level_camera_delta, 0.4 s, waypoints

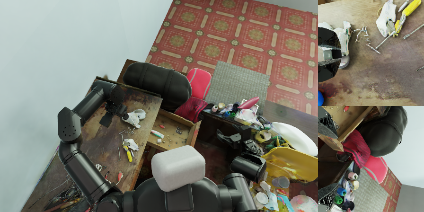R 377 1078 367, -24 59 77, 95 -1 30, 92. L -231 1105 436, 0 100 2, -89 0 45, 21. Camera 1198, -1 91 42, 100 1 0

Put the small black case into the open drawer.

L636504445502493505479
